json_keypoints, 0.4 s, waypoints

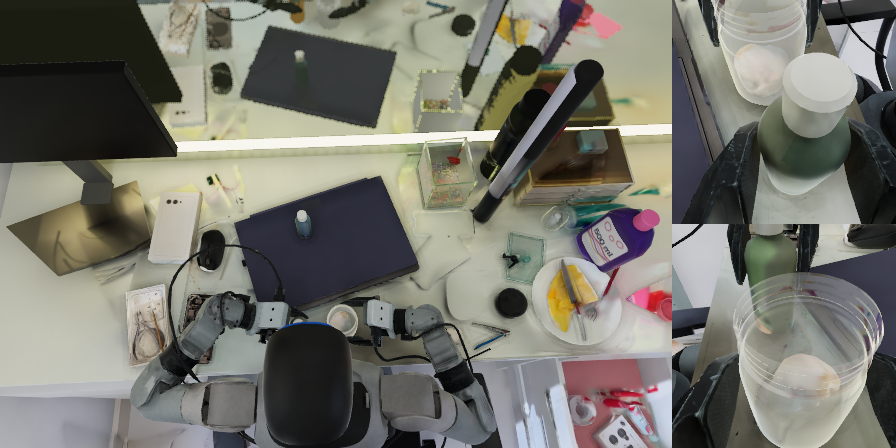R 153 -45 63, 9 94 -32, 100 -10 -2, 62. L 141 40 66, -15 -85 -50, -99 16 2, 39. Camera -11 -30 1036, 36 -1 -93, -3 -100 -1
{"right": {"points": [142.7, -157.9, 101.8, 112.1, -40.8, 63.8, 193.9, -48.7, 62.5]}, "left": {"points": [158.9, 142.4, 126.5, 111.9, 44.9, 66.7, 170.5, 35.7, 65.3]}}

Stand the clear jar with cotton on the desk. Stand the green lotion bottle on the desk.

{"right": {"points": [143.2, -157.7, 93.1, 132.6, -42.1, 56.5, 173.5, -45.7, 56.2]}, "left": {"points": [158.8, 141.4, 118.0, 131.6, 40.4, 58.2, 151.4, 37.3, 58.0]}}
